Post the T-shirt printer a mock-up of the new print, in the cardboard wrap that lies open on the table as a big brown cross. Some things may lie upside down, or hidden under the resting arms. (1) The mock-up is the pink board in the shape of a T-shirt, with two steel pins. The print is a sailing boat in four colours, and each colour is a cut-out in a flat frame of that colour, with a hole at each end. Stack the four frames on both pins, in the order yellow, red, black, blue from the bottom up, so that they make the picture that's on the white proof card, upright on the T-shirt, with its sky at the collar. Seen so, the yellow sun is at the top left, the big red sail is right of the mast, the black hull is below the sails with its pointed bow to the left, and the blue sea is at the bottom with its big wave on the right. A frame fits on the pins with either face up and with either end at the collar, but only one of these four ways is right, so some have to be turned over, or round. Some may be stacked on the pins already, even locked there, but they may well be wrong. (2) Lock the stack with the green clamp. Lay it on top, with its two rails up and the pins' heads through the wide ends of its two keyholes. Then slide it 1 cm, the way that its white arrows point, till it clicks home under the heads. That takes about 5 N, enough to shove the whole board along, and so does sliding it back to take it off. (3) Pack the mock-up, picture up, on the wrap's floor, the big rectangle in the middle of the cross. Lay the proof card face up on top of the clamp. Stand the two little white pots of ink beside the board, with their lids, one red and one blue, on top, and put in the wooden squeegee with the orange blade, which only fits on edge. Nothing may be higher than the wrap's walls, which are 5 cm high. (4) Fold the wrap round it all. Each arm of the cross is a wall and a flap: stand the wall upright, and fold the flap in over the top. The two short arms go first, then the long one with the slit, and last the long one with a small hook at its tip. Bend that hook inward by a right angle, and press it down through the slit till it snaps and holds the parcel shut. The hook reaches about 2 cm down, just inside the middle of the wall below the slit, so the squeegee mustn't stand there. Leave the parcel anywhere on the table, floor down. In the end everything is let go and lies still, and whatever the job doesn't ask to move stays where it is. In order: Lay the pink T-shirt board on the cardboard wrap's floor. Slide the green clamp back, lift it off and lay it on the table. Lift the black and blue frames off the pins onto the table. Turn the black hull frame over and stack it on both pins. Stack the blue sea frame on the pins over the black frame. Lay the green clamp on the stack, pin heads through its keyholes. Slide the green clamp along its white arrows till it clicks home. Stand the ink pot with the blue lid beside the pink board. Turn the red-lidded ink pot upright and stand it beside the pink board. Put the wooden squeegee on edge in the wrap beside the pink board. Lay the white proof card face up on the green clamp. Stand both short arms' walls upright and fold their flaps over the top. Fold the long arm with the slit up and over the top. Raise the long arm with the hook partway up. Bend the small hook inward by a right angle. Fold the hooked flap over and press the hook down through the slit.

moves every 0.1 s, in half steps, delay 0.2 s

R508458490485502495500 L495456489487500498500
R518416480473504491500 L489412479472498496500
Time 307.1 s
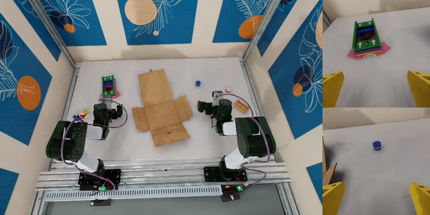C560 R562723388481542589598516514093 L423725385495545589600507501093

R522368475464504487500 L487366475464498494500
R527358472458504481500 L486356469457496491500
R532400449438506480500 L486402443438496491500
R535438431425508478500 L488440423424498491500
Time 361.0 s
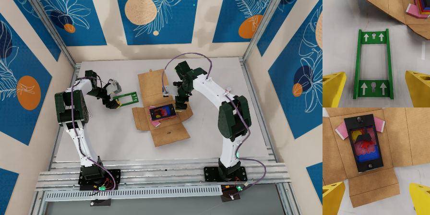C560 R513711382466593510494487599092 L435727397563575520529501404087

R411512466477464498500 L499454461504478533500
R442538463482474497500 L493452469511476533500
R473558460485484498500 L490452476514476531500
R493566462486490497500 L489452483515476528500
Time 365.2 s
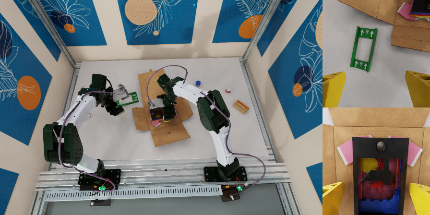C560 R497733375468594490472500596092 L439711379528588540548523415087

R503496505
R503496505
R503496505
R503496505
R502496503
R501496502
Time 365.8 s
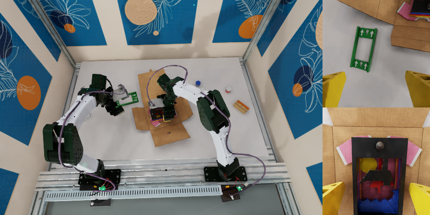C560 R497733375467594490472500596092 L439711379528588540548523415087

R500496500
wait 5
R498496501
R498496501
R498496501501500502468
R498496501501500502468
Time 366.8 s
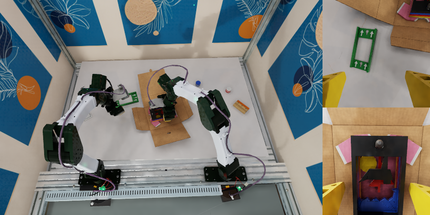C560 R498733375467594490473501596092 L439710379528587540548523415087

R498496501501500502484
R500496500500500500490
R500496500500500500490
R500496500500500500490
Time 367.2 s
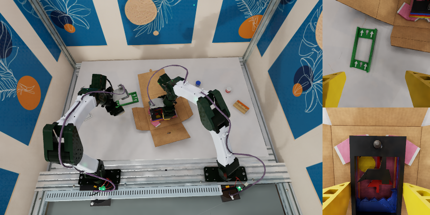C560 R497733376467594491473500596071 L439710379528587540548523415087

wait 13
R500476500
R500456500
R498436501
R500426500
R502422499
R502424496
